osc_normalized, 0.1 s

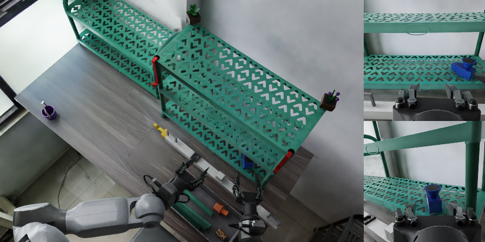R 584 -11 113, 80 55 -25, 55 -83 -9, 65. L 504 141 143, 92 -5 -39, -5 -100 0, 55. Camera 155 -40 1320, 34 27 -90, 62 -79 0

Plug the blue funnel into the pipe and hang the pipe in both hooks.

[0.009, 0.008, -0.009, -0.018, 0.008, -0.007, -0.47, -0.007, -0.045, -0.026, -0.002, 0.033, -0.007, -0.26]
